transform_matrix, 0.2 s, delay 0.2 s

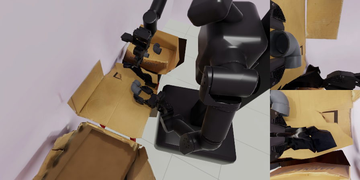R 353 -136 228, 9 -1 -100, -33 -94 -2, 9. L 326 17 127, 89 -44 -10, -44 -90 0, 58. Camera 231 543 1031, 11 -51 -86, -98 -21 0
right matrix: 0.941 -0.327 0.088 0.353 -0.327 -0.945 -0.013 -0.136 0.088 -0.016 -0.996 0.228; gripper: 0.009
left matrix: 0.085 -0.444 0.892 0.326 -0.047 -0.896 -0.441 0.017 0.995 -0.004 -0.097 0.127; gripper: 0.058

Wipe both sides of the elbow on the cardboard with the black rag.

right matrix: 0.941 -0.326 0.087 0.353 -0.326 -0.945 -0.014 -0.136 0.087 -0.015 -0.996 0.228; gripper: 0.000
left matrix: -0.169 -0.423 0.890 0.325 -0.534 -0.720 -0.444 0.017 0.829 -0.550 -0.104 0.154; gripper: 0.017
